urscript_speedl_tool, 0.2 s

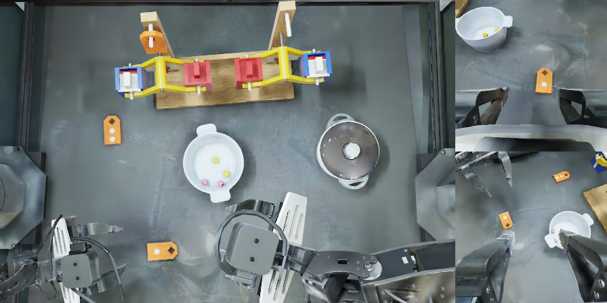R -8 608 -47, -73 65 20, 26 0 97, 53. L -207 763 -90, 69 71 16, 19 4 -98, 56. Camera 857, -1 99 12, 100 1 0

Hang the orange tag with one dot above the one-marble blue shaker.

speedl(in_tool([-0.002, 0.001, -0.004, 0.00, 0.00, 0.00]), a=5) # right
rq_move(22) # right
speedl(in_tool([-0.056, 0.084, 0.025, -0.29, -0.22, 0.22]), a=5) # left
rq_move(11) # left
